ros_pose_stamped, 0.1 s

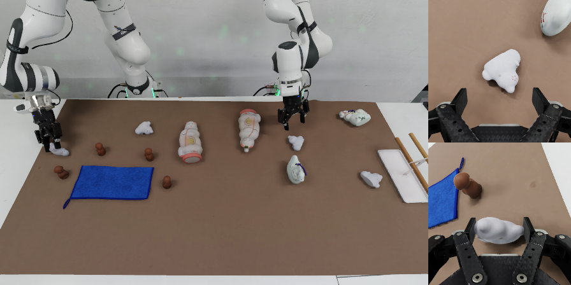R 448 -689 39, 76 26 -59, -10 -86 -51, 66. L 356 335 74, 44 24 -87, 46 -89 -1, 87. Camera 1036 -40 875, -59 2 -80, 1 100 2
right_pose: {position: {x: 0.4484, y: -0.6888, z: 0.0386}, orientation: {x: -0.879, y: 0.156, z: -0.394, w: 0.218}}
right_gripper: {position: 0.0660}
left_pose: {position: {x: 0.3555, y: 0.3352, z: 0.0736}, orientation: {x: -0.939, y: -0.230, z: -0.248, w: 0.065}}
left_gripper: {position: 0.0868}

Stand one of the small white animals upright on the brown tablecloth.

right_pose: {position: {x: 0.4446, y: -0.6870, z: 0.0340}, orientation: {x: -0.883, y: 0.157, z: -0.388, w: 0.214}}
right_gripper: {position: 0.0321}
left_pose: {position: {x: 0.3565, y: 0.3359, z: 0.0707}, orientation: {x: -0.938, y: -0.231, z: -0.248, w: 0.065}}
left_gripper: {position: 0.0863}
